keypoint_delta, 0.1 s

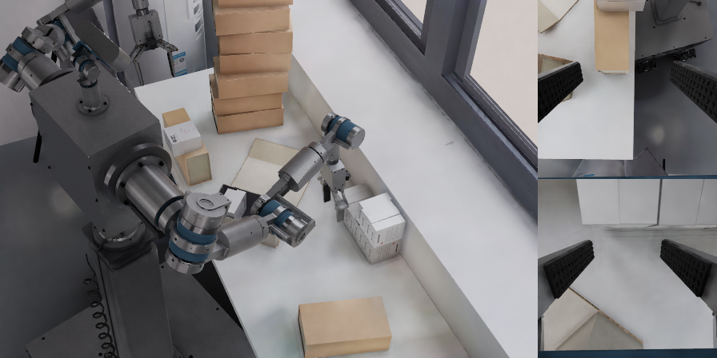R 190 1796 1566, 8 100 3, 41 -1 -91, 75. L -337 1598 1911, 15 94 -31, -91 1 -40, 92. Camera 1840, 0 73 69, 100 0 0

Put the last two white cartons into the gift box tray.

R503500504498500505501500497 L503503495493499498501502501
